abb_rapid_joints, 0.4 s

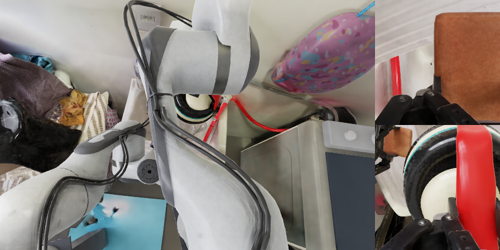R joints -35 -33 25 -125 10 96 108, 408 -331 433, 3 -6 -100, 83 -56 6, 34. L joints -57 25 0 -125 51 173 -65, 316 -251 82, 32 -30 -90, 68 73 0, 64. Camera 146 -153 983, 26 -20 -94, -25 -96 14
T_ROB_R: MoveAbsJ [-34.7,-33.1,25.1,-124.9,10.5,96.4,108.5], vmax, fine, tool0;
T_ROB_R: g_MoveTo 33.6;
T_ROB_L: MoveAbsJ [-56.7,24.5,-0.1,-125.2,50.9,173.2,-64.6], vmax, fine, tool0;
T_ROB_L: g_MoveTo 64.1;

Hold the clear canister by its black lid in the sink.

T_ROB_R: MoveAbsJ [-35.8,-26.8,30.1,-121.8,9.8,98.4,116.1], vmax, fine, tool0;
T_ROB_R: g_MoveTo 0.0;
T_ROB_L: MoveAbsJ [-51.3,23.7,-6.2,-126.0,41.8,166.8,-59.9], vmax, fine, tool0;
T_ROB_L: g_MoveTo 24.1;
